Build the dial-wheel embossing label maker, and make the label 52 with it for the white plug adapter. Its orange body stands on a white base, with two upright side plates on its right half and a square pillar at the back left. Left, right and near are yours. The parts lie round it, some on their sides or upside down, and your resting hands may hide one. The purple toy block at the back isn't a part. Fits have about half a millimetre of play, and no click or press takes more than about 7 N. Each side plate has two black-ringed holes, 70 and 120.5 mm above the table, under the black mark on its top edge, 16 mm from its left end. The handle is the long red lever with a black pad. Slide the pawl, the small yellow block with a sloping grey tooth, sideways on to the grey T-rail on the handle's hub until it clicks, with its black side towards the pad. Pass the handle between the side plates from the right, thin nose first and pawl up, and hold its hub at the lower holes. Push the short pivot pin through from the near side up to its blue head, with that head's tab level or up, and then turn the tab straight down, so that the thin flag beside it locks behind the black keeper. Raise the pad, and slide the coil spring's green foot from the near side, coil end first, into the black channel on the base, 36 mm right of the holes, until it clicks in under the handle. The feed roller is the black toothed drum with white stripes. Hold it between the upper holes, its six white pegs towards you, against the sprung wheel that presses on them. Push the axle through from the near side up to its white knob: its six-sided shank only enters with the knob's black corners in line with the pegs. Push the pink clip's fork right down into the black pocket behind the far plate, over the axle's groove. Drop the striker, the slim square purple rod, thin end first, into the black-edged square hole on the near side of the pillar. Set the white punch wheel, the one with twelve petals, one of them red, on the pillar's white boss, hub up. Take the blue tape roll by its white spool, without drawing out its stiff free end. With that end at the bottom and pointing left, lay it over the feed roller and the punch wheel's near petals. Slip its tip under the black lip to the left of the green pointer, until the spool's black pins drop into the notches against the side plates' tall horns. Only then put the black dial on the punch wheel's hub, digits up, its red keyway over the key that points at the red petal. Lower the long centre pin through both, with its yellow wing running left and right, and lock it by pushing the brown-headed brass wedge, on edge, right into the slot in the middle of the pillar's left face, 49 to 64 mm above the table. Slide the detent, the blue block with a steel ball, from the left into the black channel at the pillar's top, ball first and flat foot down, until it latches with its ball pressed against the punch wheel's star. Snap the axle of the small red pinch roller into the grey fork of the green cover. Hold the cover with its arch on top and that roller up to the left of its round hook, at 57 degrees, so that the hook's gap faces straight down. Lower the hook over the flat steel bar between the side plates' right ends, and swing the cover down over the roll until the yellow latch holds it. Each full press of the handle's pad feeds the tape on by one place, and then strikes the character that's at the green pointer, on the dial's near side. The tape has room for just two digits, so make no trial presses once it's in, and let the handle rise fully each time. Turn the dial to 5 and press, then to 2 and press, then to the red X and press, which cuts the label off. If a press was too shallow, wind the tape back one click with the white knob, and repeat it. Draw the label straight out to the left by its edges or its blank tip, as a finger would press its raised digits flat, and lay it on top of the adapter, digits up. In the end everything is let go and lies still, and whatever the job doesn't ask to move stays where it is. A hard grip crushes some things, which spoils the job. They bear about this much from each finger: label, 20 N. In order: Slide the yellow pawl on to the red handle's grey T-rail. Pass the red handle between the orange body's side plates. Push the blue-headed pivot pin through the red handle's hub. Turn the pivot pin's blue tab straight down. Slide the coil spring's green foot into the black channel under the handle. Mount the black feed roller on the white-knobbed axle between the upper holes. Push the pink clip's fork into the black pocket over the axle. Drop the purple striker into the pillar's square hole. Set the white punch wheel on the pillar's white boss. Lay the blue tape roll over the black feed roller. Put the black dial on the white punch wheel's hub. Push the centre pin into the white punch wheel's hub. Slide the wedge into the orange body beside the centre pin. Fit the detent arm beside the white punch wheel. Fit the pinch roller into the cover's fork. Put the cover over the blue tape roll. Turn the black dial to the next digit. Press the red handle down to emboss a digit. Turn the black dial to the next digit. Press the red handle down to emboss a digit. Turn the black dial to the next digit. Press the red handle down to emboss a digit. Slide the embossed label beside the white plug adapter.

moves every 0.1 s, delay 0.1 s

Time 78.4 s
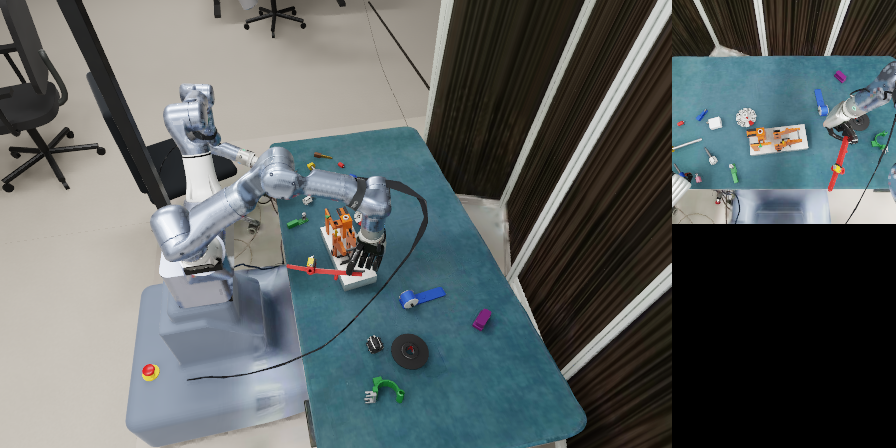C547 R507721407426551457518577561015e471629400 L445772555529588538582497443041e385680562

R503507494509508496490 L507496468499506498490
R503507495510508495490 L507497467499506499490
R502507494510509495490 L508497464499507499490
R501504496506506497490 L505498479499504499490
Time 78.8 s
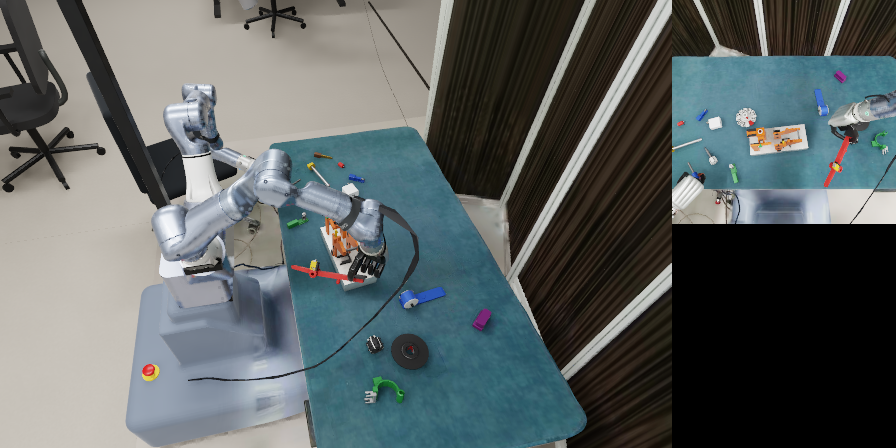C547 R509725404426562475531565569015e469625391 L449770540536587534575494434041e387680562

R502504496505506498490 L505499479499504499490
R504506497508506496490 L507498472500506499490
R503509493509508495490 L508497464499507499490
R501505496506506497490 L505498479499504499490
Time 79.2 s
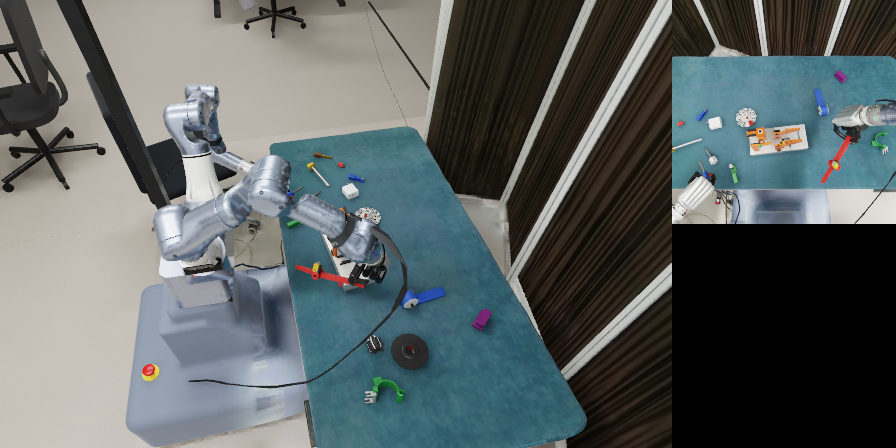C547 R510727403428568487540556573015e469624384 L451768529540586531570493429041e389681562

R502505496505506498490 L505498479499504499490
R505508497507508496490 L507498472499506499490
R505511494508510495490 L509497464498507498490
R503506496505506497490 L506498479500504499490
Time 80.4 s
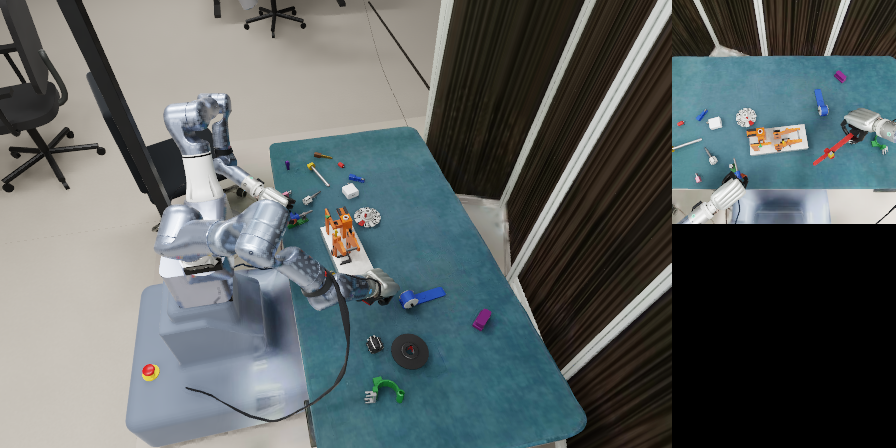C547 R517739398443578524569530566015e467632360 L459765496550585518551487415041e399688559

R503510499504507498490 L505499479500504499490
R508514498505509496490 L506498471500505499490
R507518498507512497490 L507496463498506499490
R504511500504508498490 L505499479499503499490
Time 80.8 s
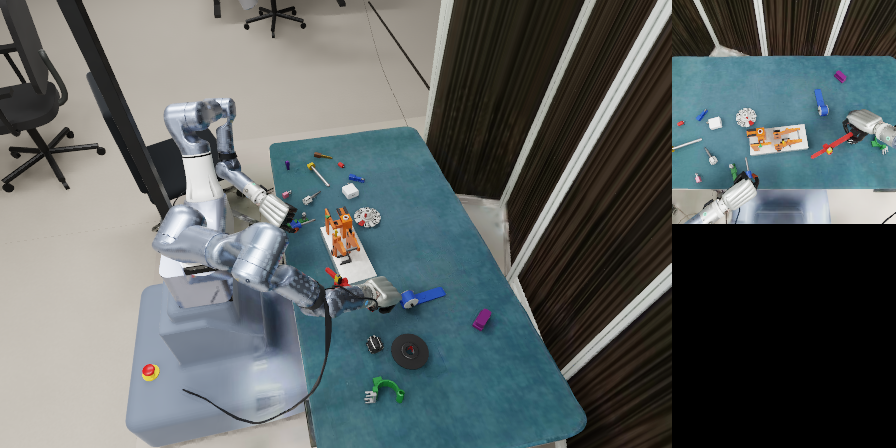C547 R519743397449580533576524560015e466638354 L461764487553584514546486412041e402691558

R503510501505508499490e500513494 L505499479500503499490
R508512499506509497490e501518494 L506498471500504499490
R508518496506512497490 L506497463499505499490
R505511498504508498490 L504499479
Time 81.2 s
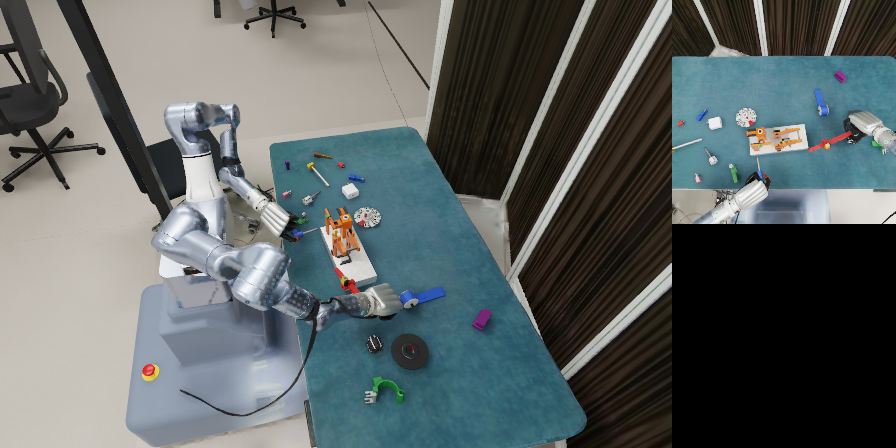C547 R522749397457579543584517552015e465645350 L463763476555583511540485410041e405695555

R505509501505507498490 L504499479499503499490
R508512499504508496490 L506498472499504498490
R507514498505509496490 L505497468499504499490
R504510499504507497490 L504499479
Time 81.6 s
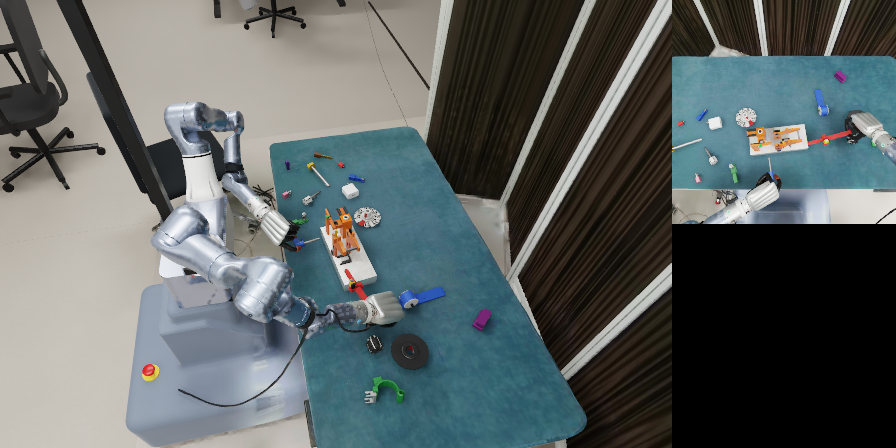C547 R525754397468578554590509542015e466653348 L466762464558581507535483408041e409700551

R504509497503506498490 L508502486499502500490
R505508498503505498490 L512504490
R504508497502505498490 L512503492500502499490
R504507498502504498490 L509503493
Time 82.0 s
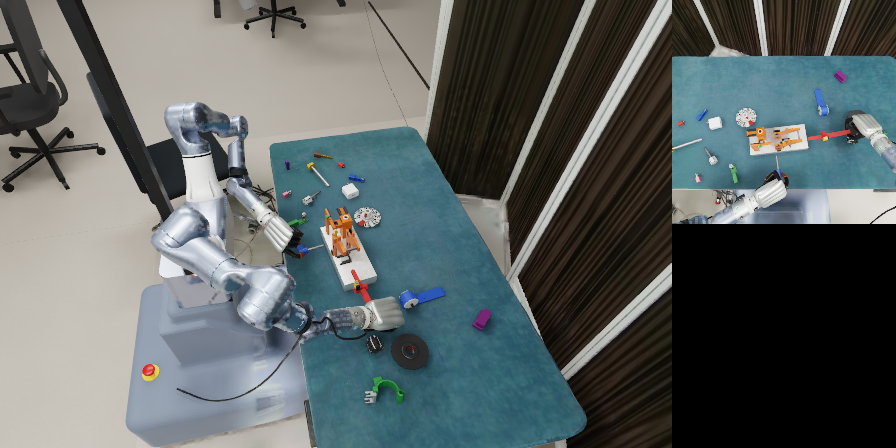C547 R526757396473577558593505536015e466658348 L469763460558581505533483407041e411702548

R502504499 L506502496
L505502499
L506503502
L507503502
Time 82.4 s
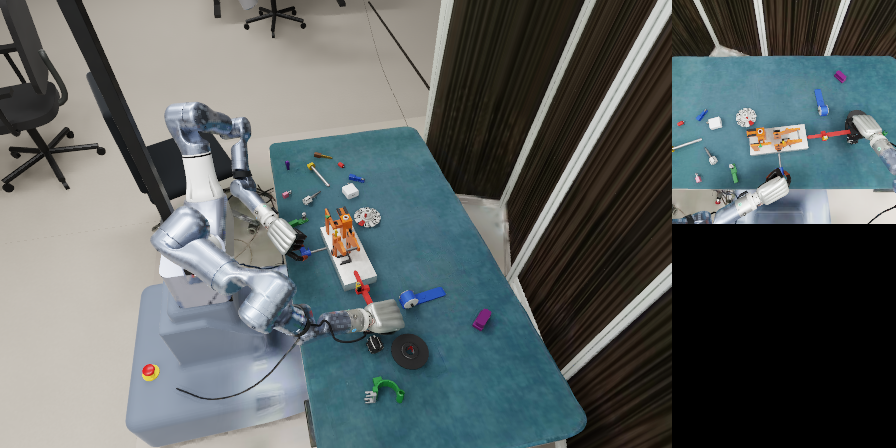C547 R527758396475576560594504534015e466661348 L471765459558582505532483407041e414702546

L507502502
L507503502
L505502501
L503500500
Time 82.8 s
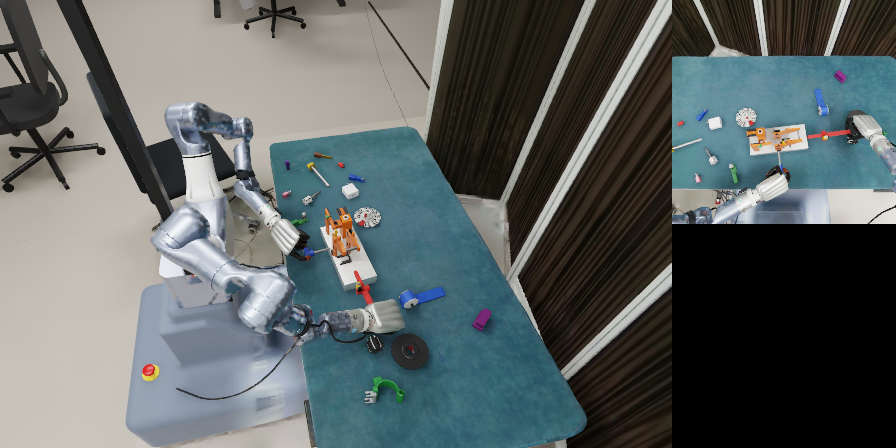C547 R527758396476576560594504534015e466661348 L474766460558581505532483407041e416702546

hold
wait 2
R497503510
R494506519
R489508531
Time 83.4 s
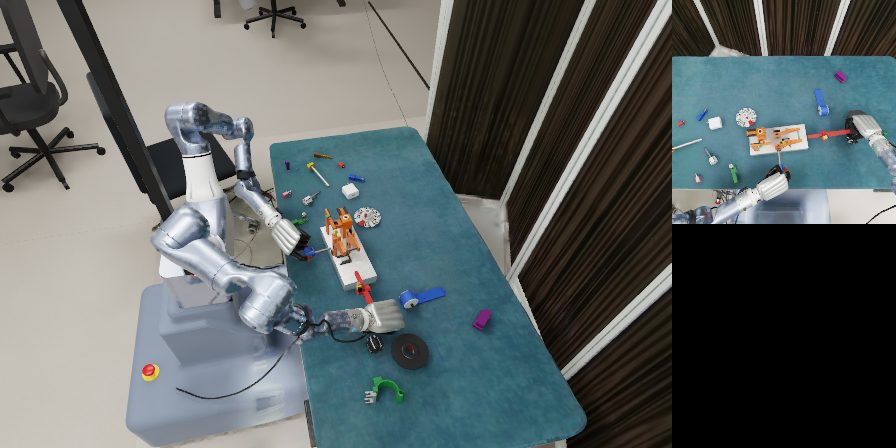C547 R526759398477577560594503533015e467662349 L474766459558581505532483407041e416702546

R488510534
R486511536
R486511536502500501490
R486509537
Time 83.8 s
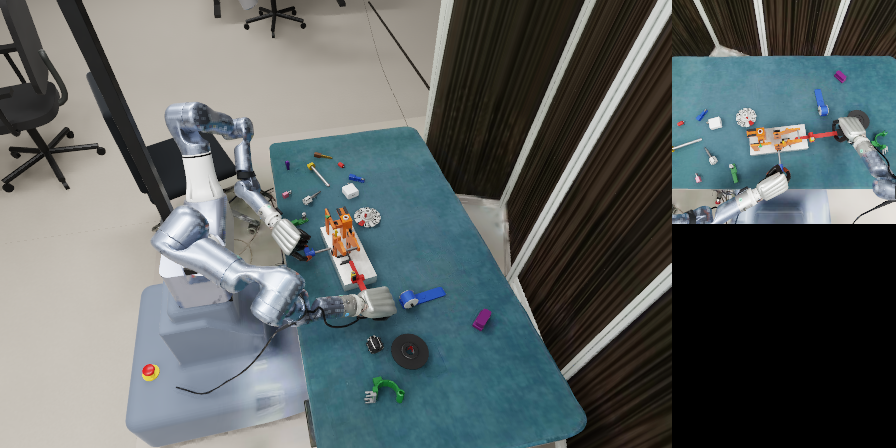C547 R523763410477577560594503533015e470667354 L474766459558581505532483407041e416702546

R487507535
R491503523
R493501520
R494501519
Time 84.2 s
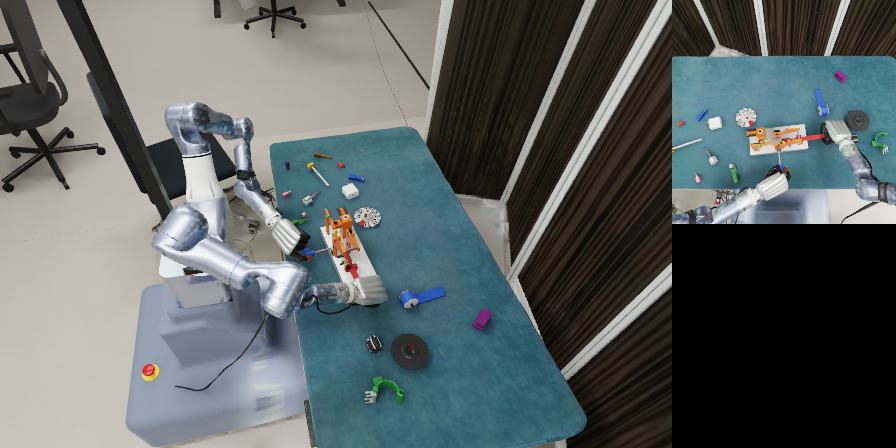C547 R518765421476576561594503533015e473671360 L474766459558581505532483407041e416702546

R492501522
R494501517
R495500513
R496500511
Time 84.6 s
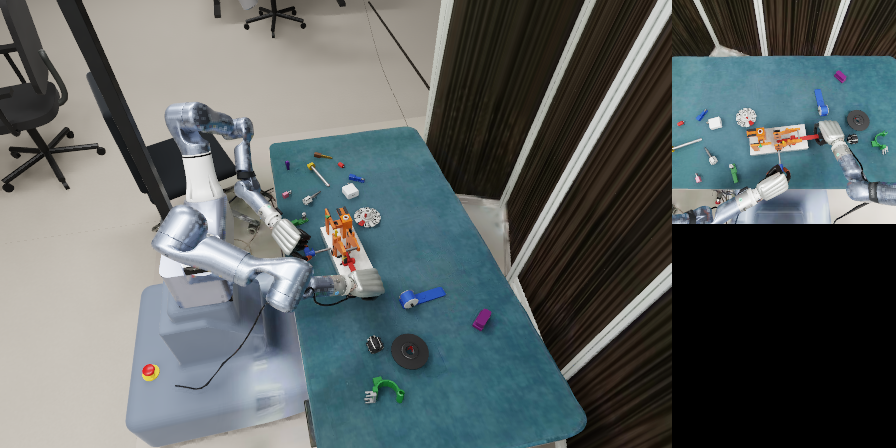C547 R516766428476576561594503533015e474674365 L474766459558581505532483407041e416702546

R496500510
R497500509
R497500509
R497500508
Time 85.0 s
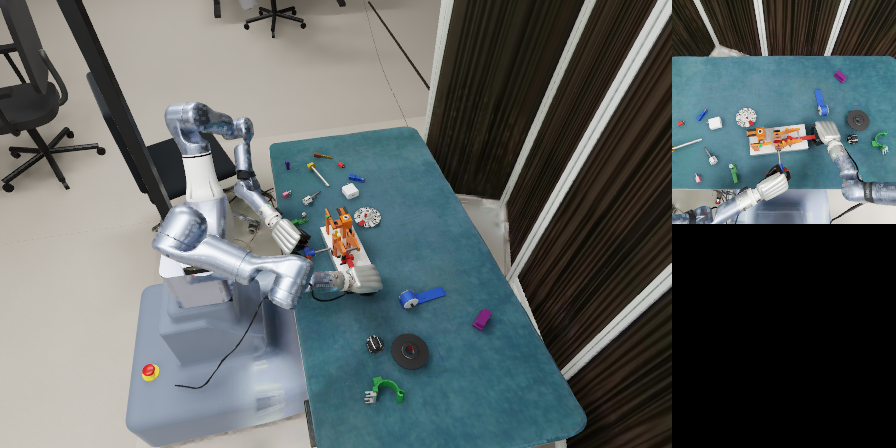C547 R515766431476576561594503533015e475675367 L474766459558581505532483407041e416702546

R497500508
R498500505
R498500503
hold
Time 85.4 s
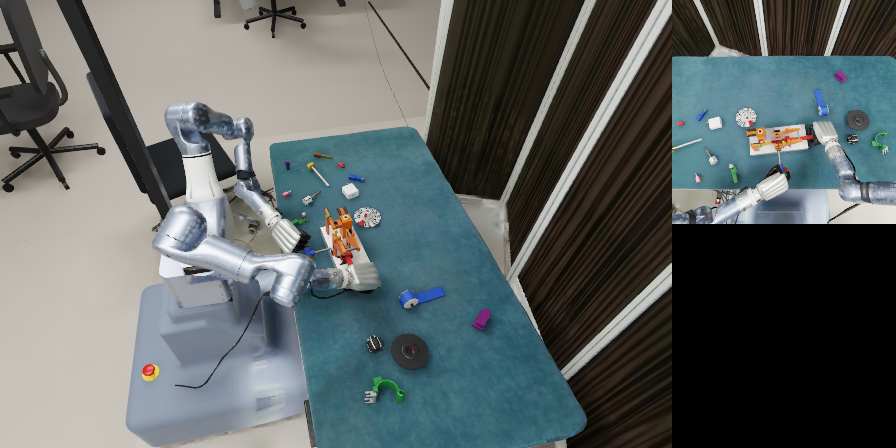C547 R515766433476576561594503533015e475675368 L474766459558581505532483407041e416702546

hold
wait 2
R499500503
R499500504
R498499505
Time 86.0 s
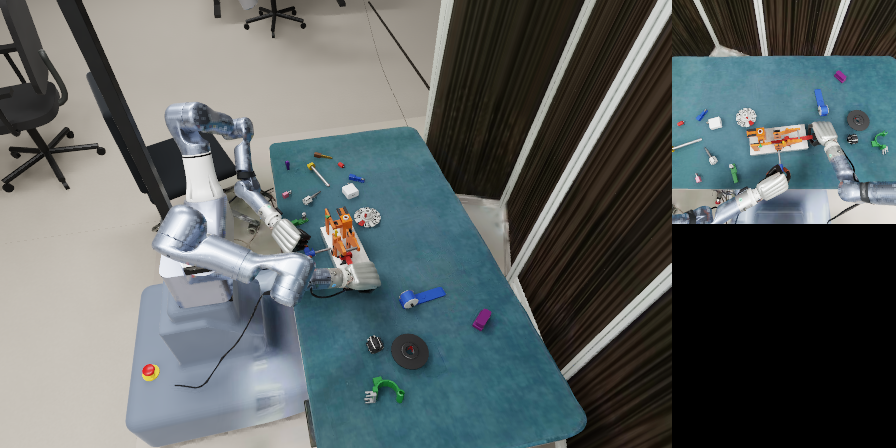C547 R514766434476576561594503533015e475675369 L474766459558581505532483407041e416702546

R499499504
R499500505
R499500505
R499500505
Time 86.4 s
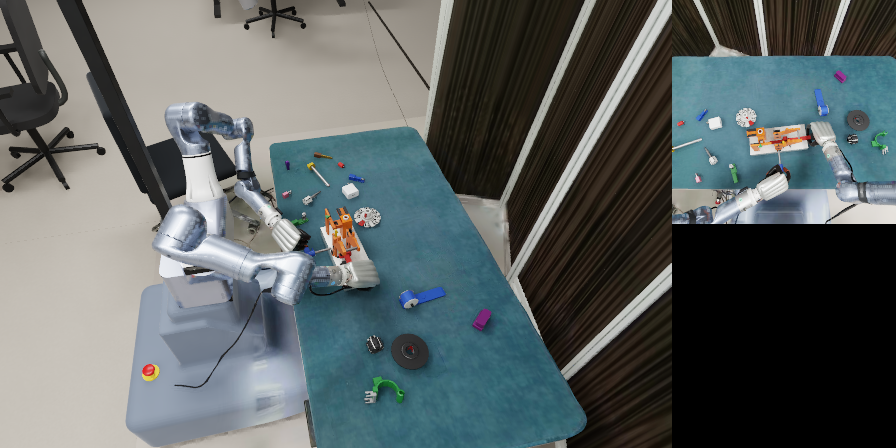C547 R513766435476576561594503533015e475676370 L474766459558581505532483407041e416702546

R499499504
R499500504
R499500504
R498500505
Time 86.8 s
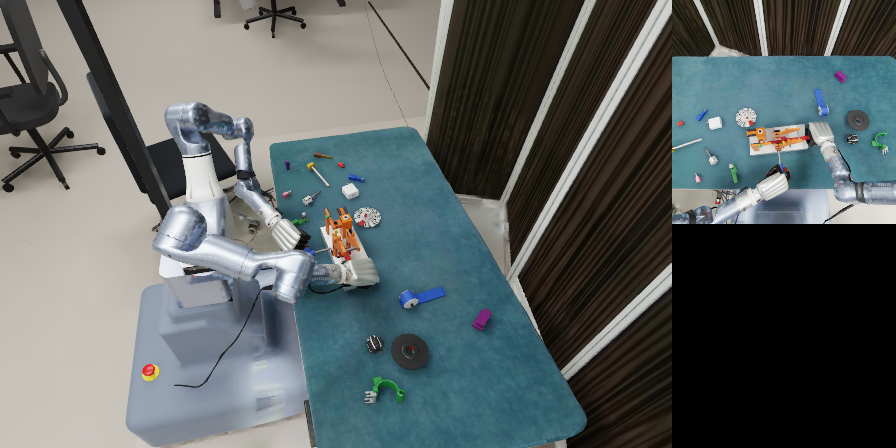C547 R513766437476576561594503533015e476676371 L474766459558581505532483407041e416702546

R499499505
R498499506
R498499508
R499499507
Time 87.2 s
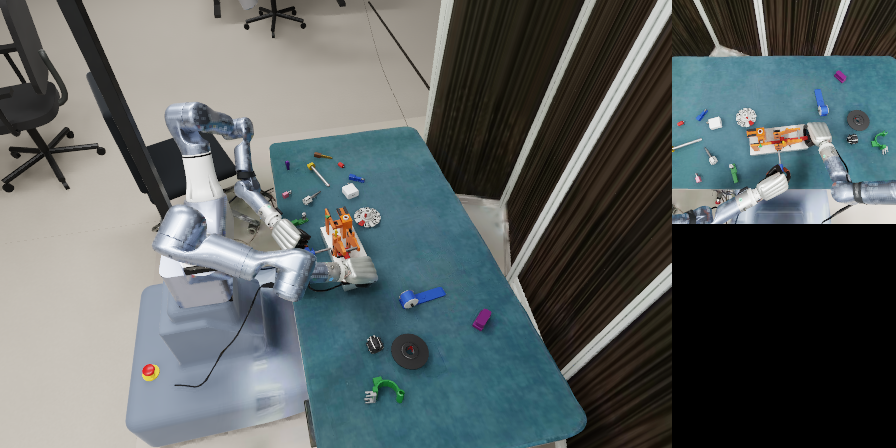C547 R512766439476576561594503533015e476677373 L474766459558581505532483407041e416702546

R499499507
R499500507
R498500507
R499499503
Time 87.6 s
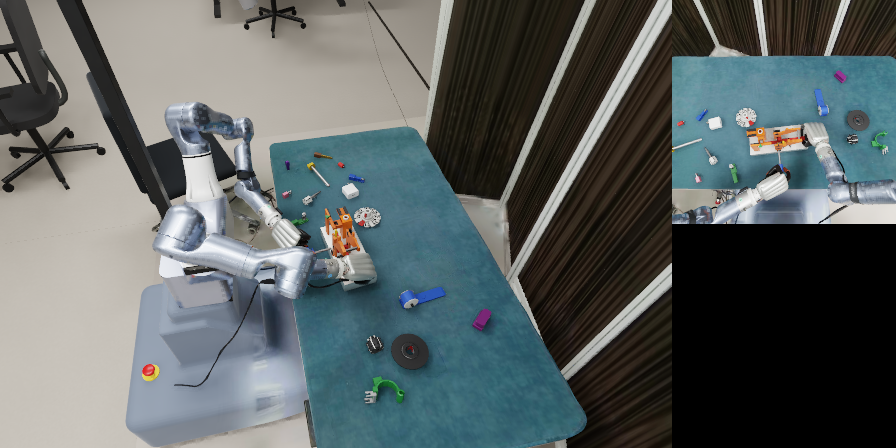C547 R511766442476576561594503533015e476677375 L474766459558581505532483407041e416702546

hold
hold
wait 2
R501500501502500501490
R500501501505500502490
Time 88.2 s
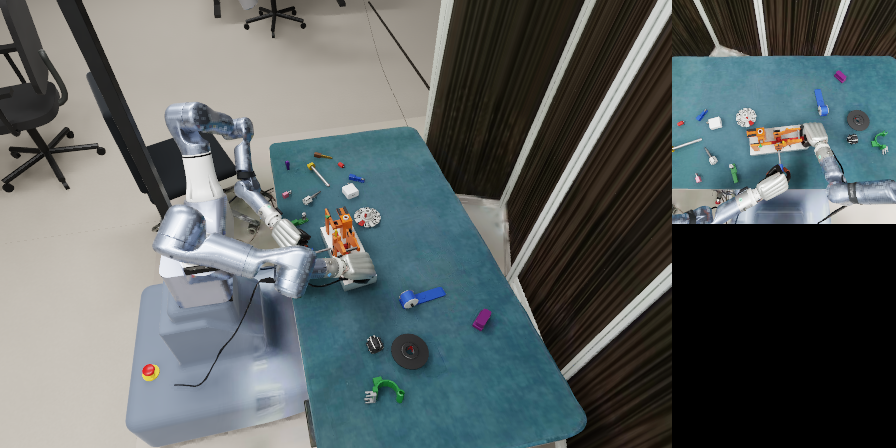C547 R511766442475575562594503534015e476678374 L474766459558581505532483407041e416702546

R500501500506500502490
R500502500506500502490
R500501500504500501490
hold
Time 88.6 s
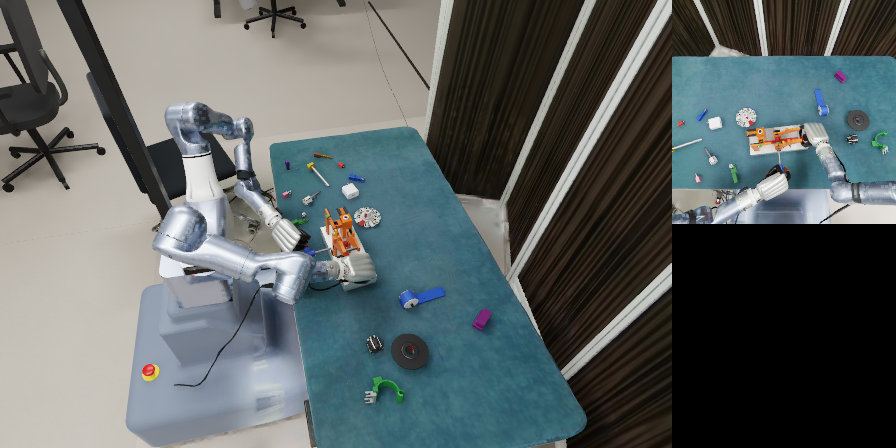C547 R511766443474569567594503534015e475679372 L474766459558581505532483407041e416702546

hold
hold
hold
L503500501
L505500501500500499490
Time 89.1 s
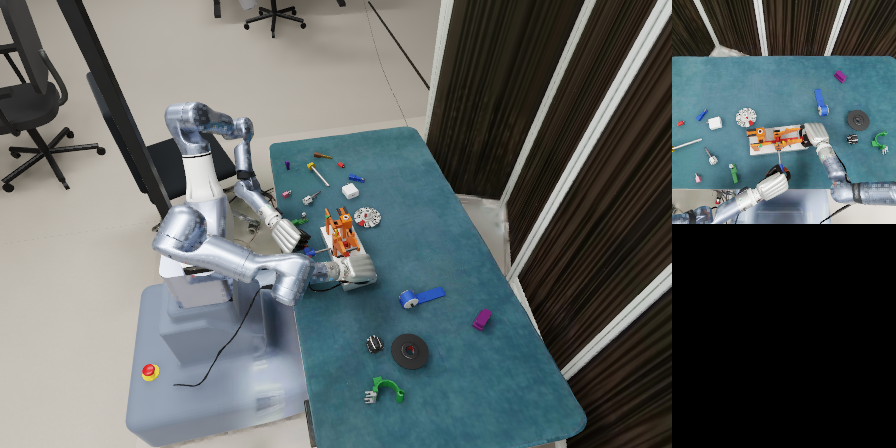C547 R511766443474569567594503534015e475679371 L474766459558581504532482407041e416702546

L505500501
L503500501
L503500501
L503500501
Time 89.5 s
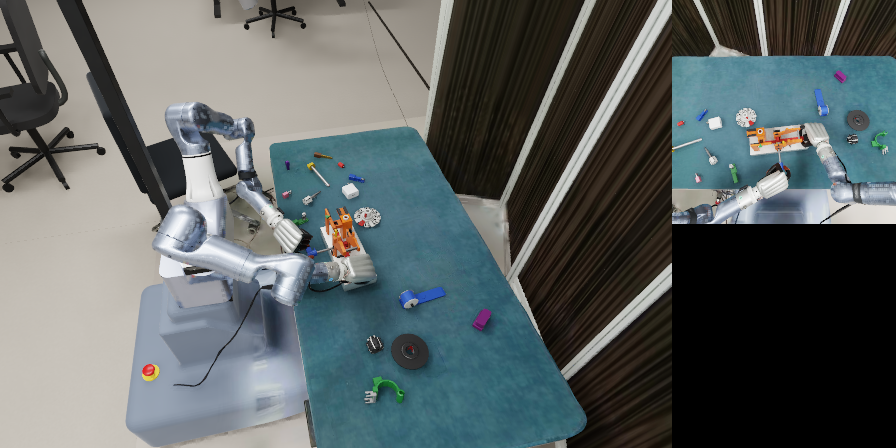C547 R511766443474569567594503534015e475679371 L476766460559581504532482407041e417702545

L504500502
L504500502
L503500502
L503500502
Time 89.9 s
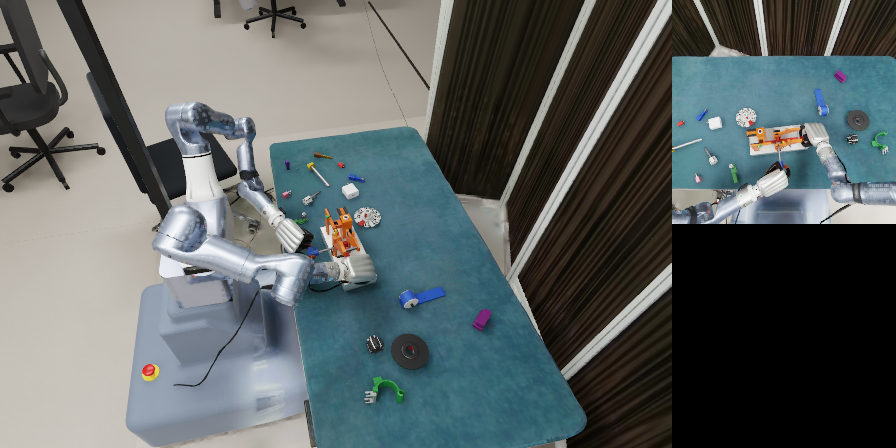C547 R511766443474569567594503534015e475679371 L477766460559581504532482407041e418702545

L503500502
L504500502
L504500502
L503500502
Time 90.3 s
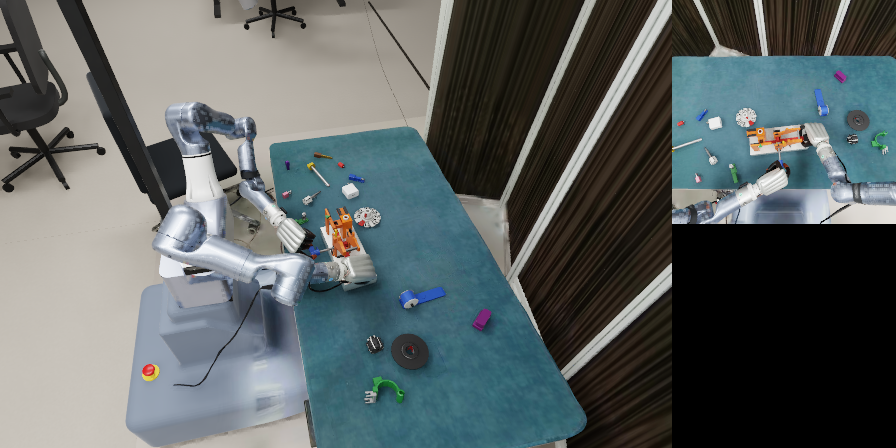C547 R511766443474569567594503534015e475679371 L478766461559581504532482407041e419701545

L503500501
L505500502
L507500503
L500500500
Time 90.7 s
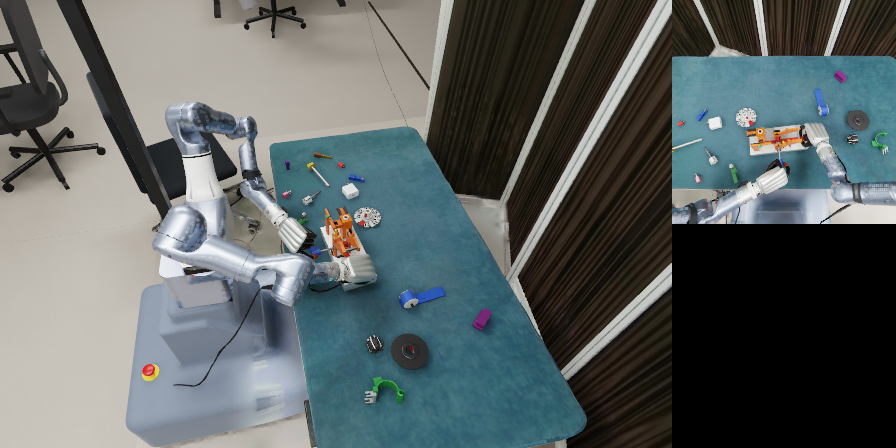C547 R511766443474569567594503534015e475679371 L480766461559581504532482407041e419701545

L500500500
hold
hold
hold
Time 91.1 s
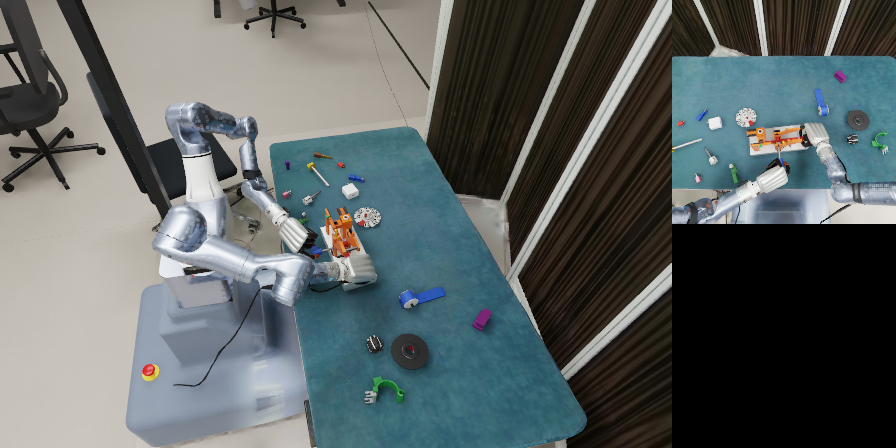C547 R511766443474569567594503534015e475679371 L480766461559581504532482407041e420701545

L501500501
L502500501
L503500501
L503500501
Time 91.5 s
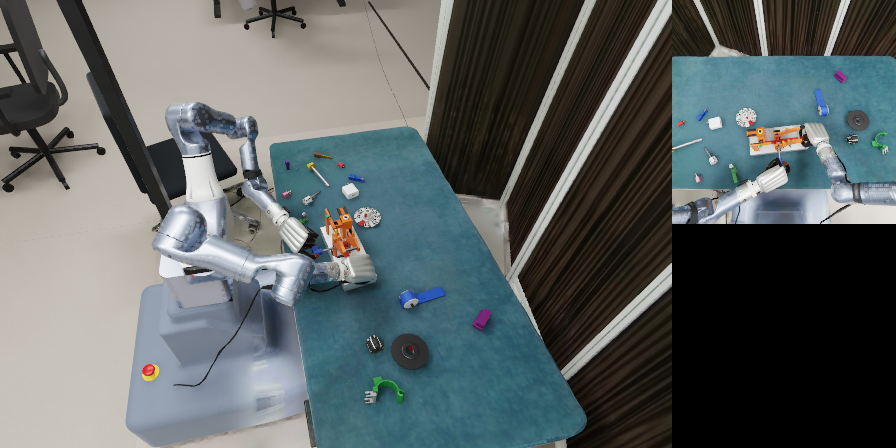C547 R511766443474569567594503534015e475679371 L481766461559581505532482407041e420701545

L503500501
L503500501
hold
hold
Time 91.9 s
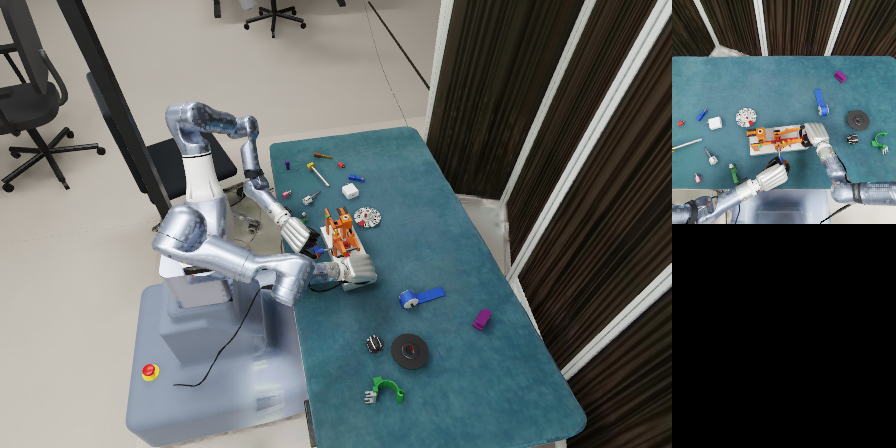C547 R511766443474569567594503534015e475679371 L482766462559581505532482407041e421700545

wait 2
R500503500503500501490
R500506500505500502490
R500507500506500502490
R500507501507500502490
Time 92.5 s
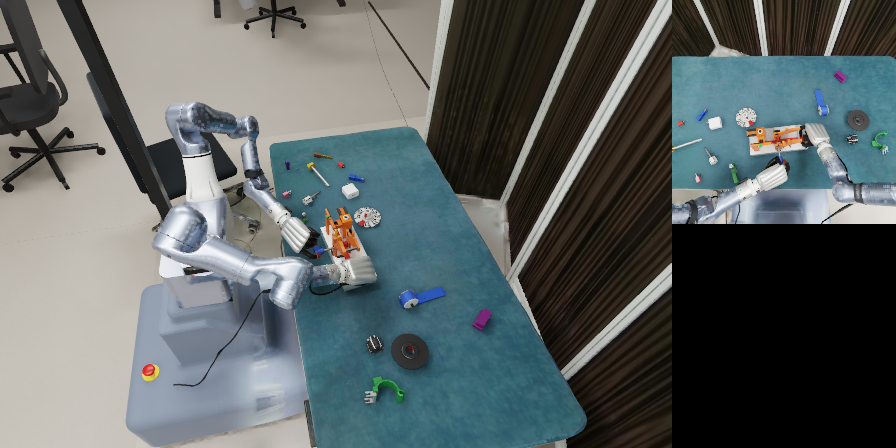C547 R511768443472564572594503534015e474681369 L482766462559581505532482407041e421700545

R500504500504500502537
R500502500501500500537
R500500500500500500524
R500501499499500500506
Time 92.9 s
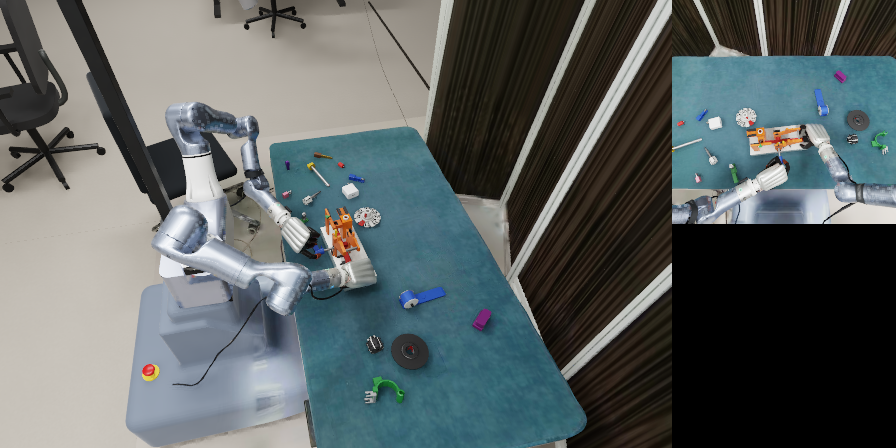C547 R511768443472561574594503534042e472683368 L482766462559581505532482407041e421700545

hold
hold
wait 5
L503500501
L506500502
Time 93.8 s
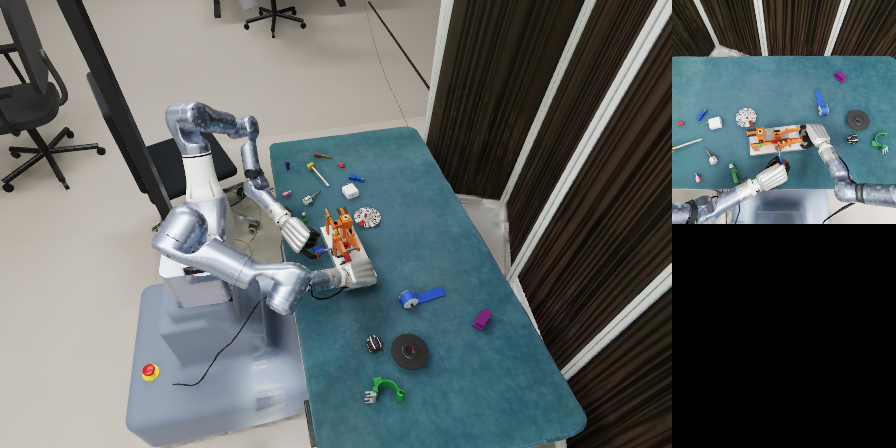C547 R511769443472561574594503534042e472683368 L482766462559581505532482407041e421700545

L504500502
L504500501
L506500502
L504500502
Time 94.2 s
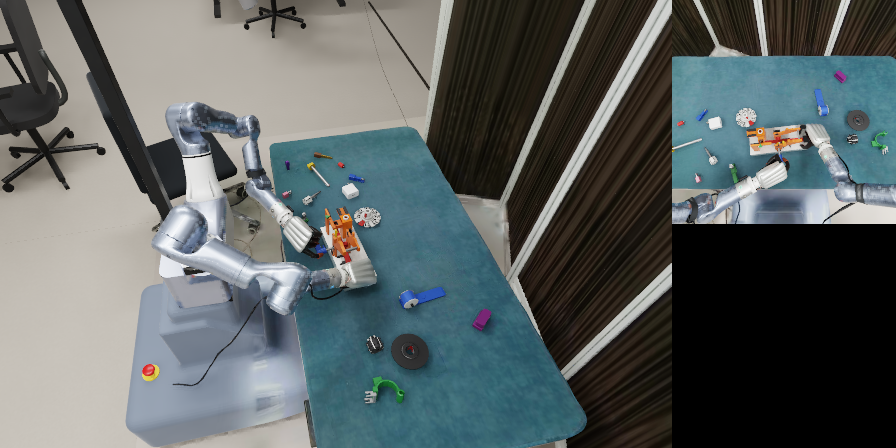C547 R511769443472561574594503534042e472683368 L484766463559581504532482407041e422699545

L504500501
L505500502
L507500502
L507500502
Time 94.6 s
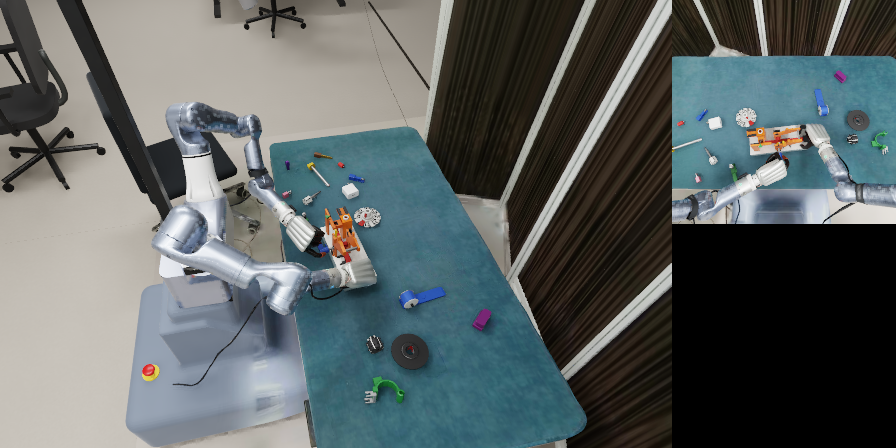C547 R511769443472561574594503534042e472683368 L486766463559581504532482407041e424699544

L504500501
L504500501
L506500502
L500500500
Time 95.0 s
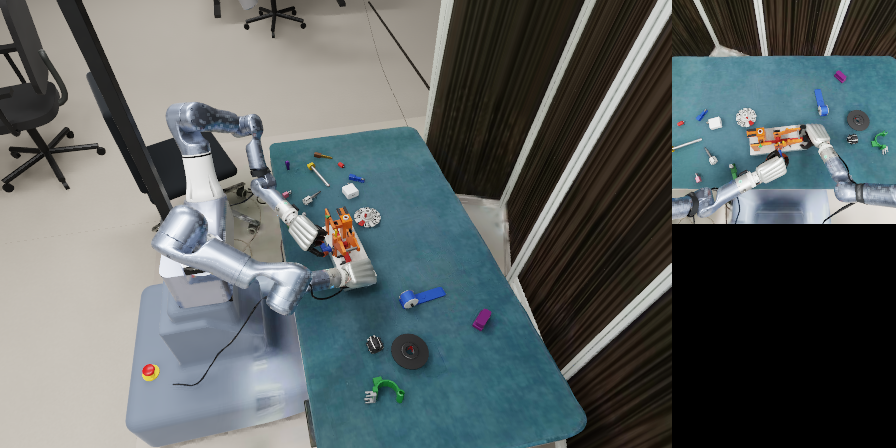C547 R511769443472561574594503534042e472683368 L488766464559581505532482407041e425698544

L500500500
hold
hold
hold
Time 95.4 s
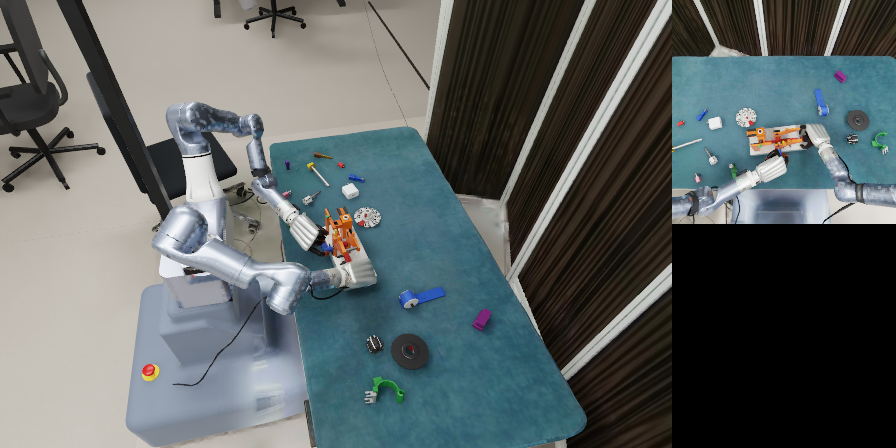C547 R511769443472561574594503534042e472683368 L488766464559581505532482407041e425698544

hold
L499500500
L498500499
L501501500
L504500501
L503500501
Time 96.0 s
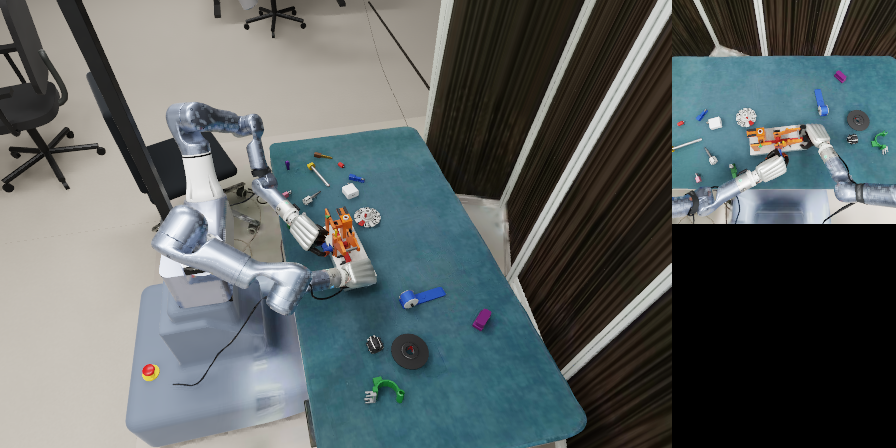C547 R511769443472561574594503534042e472683368 L489766464559581504532482407041e425698544

L503500501
L500500500
hold
hold
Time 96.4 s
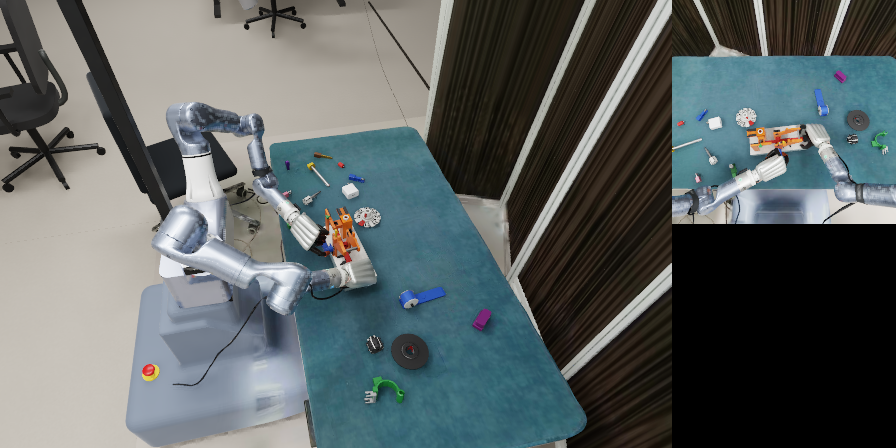C547 R511769443472561574594503534042e472683368 L489766464559581504531482407041e426698544

hold
L499500500
L498500499
L499500500
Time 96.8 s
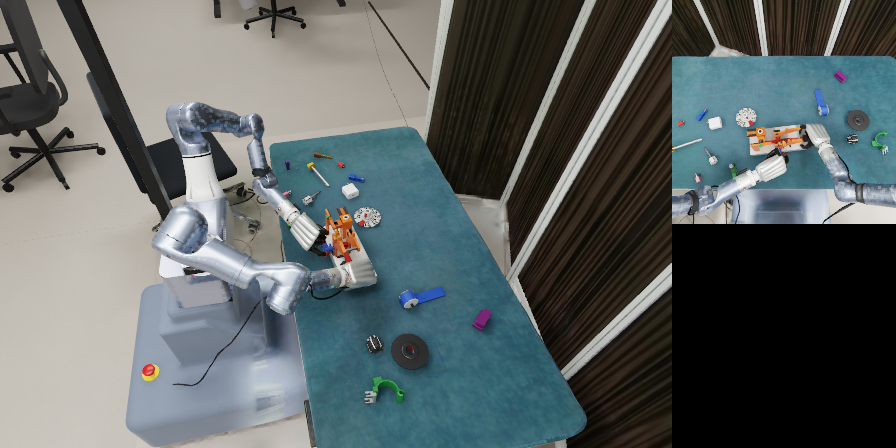C547 R511769443472561574594503534042e472683368 L489766464559581505532482407041e425698544

L501500501
L502500501
L503500501
L503500501
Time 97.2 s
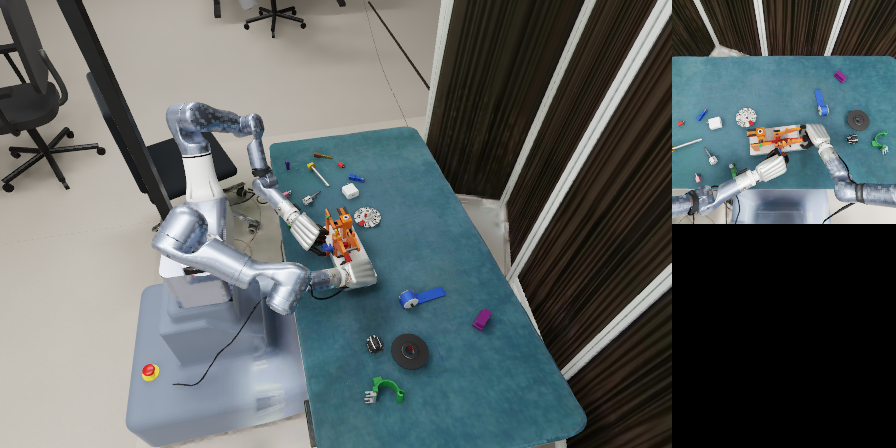C547 R511769443472561574594503534042e472683368 L489766464559581504532482407041e425698544

L504500502
L500500500
L500500500
hold
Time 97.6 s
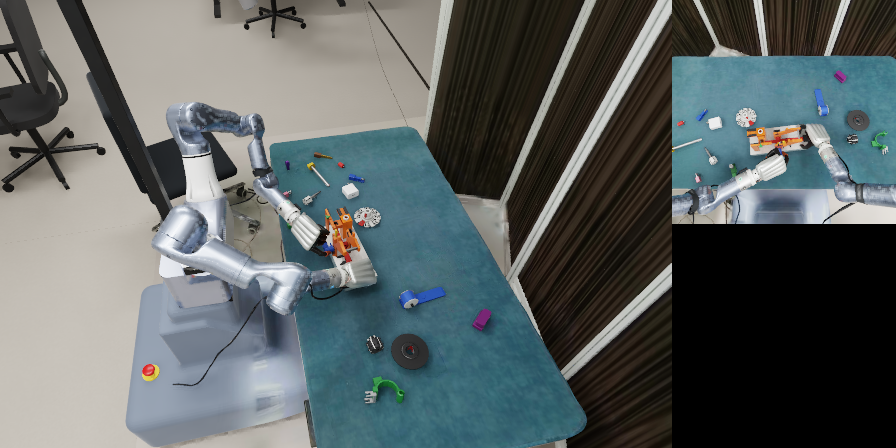C547 R511769443472561574594503534042e472683368 L490766464559581505532482407041e426698544

hold
hold
L500500500499500501528
L500500500499500500528
L500500500500500500521
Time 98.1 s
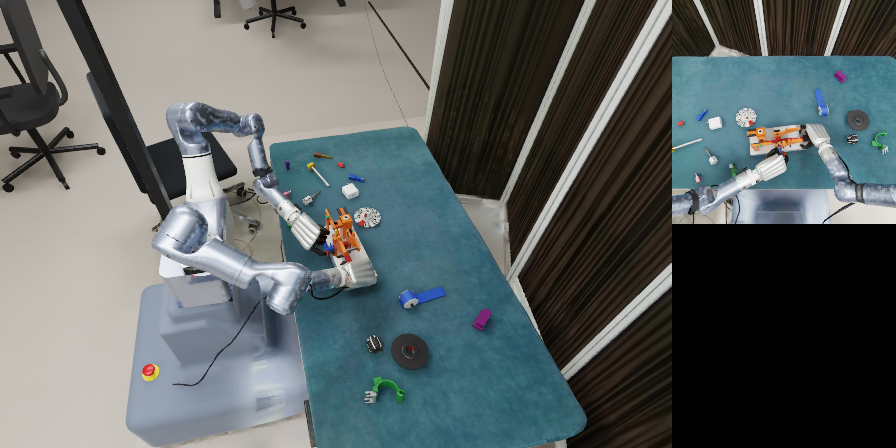C547 R511769443472561574594503534042e472683368 L490766464559581504532482407048e426698544

L500500500500500500506
hold
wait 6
L497500499
L495500497
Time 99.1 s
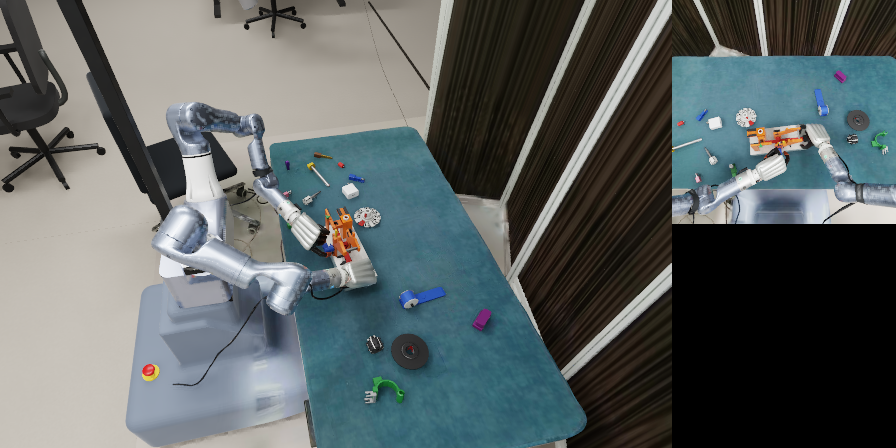C547 R511769443472561574594503534042e472683368 L490766464559581504532482407058e426698544

L493500496
L493501496
L493501496
L493501496
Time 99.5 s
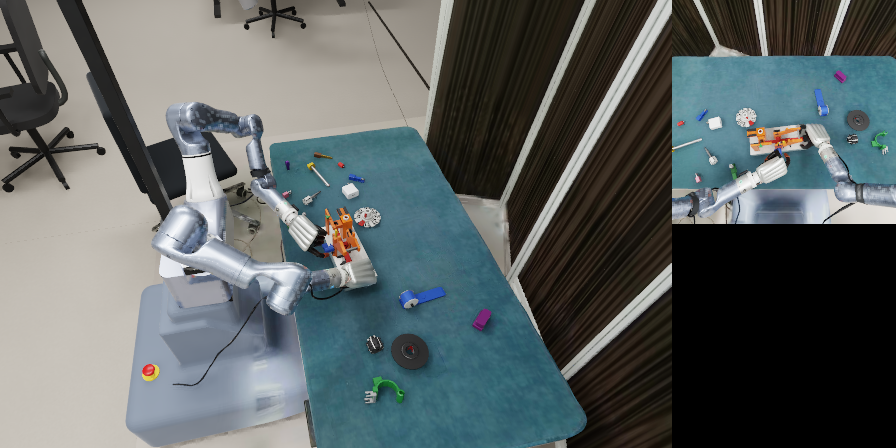C547 R511769443472561574594503534042e472683368 L487765463559580504532481407058e425698544

L492500496
L494501497
L496501495
L496500493
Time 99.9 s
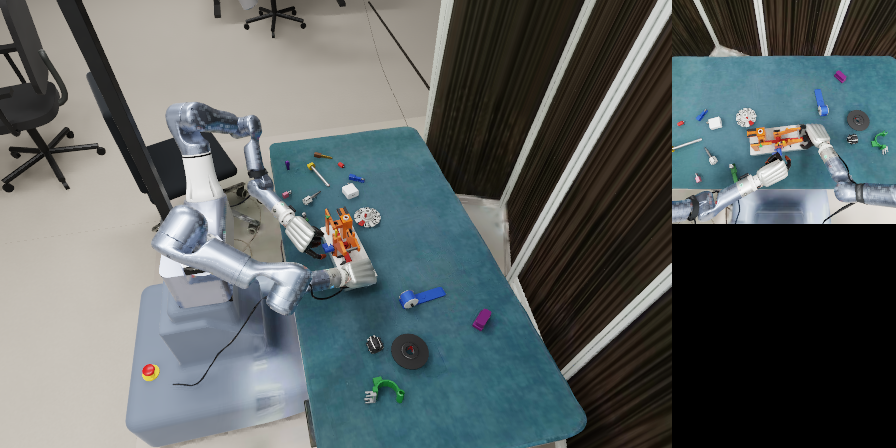C547 R511769443472561574594503534042e472683368 L485765462559580504532482407058e423700544

L496499492
L498500495
L500500496
L501499494
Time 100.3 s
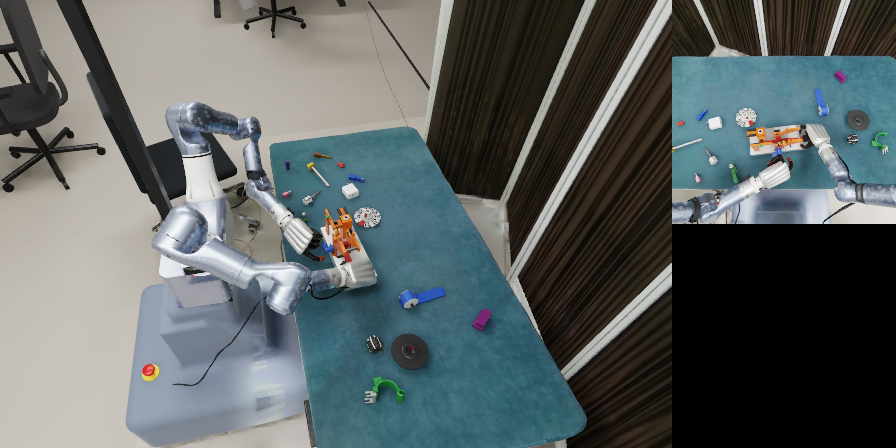C547 R511769443472561574594503534042e472683368 L484765459559581504532482407058e423700543

L502499492
L502499491
L502499492
L502499492
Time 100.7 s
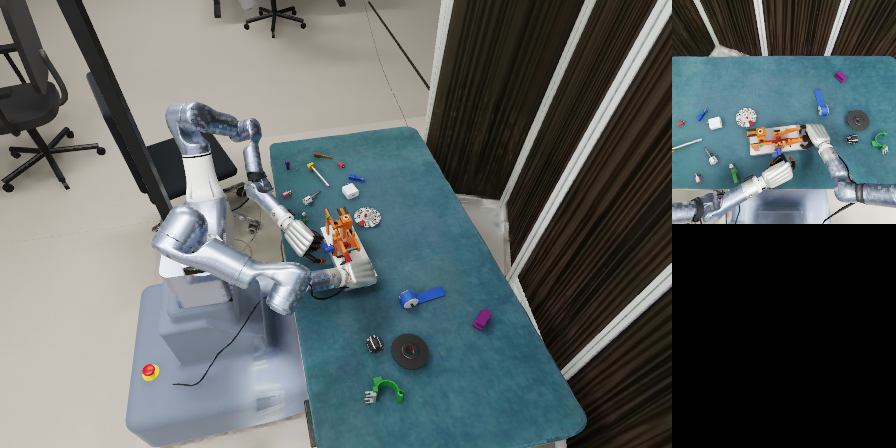C547 R511769443472561574594503534042e472683368 L485765457559581504532482407058e423702542

L501498492
L501498492
L502499492
L502499492
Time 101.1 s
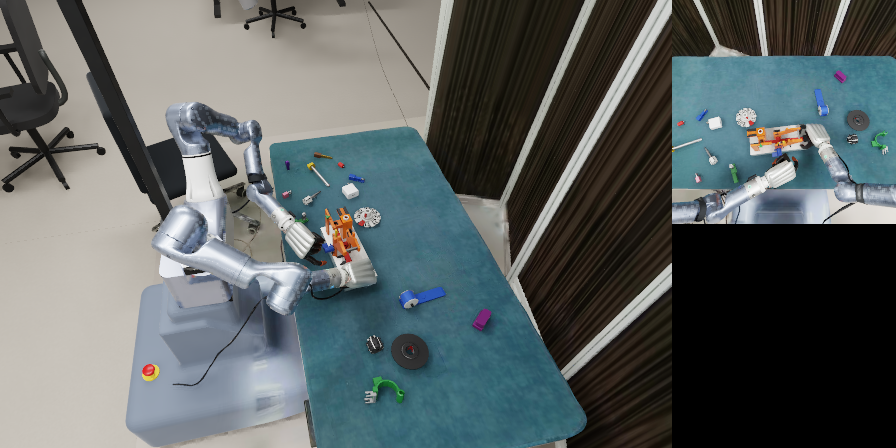C547 R511769443472561574594503534042e472683368 L486764454559581504532482407058e424702541

L501499494
L503500496
L505499497
L505500499
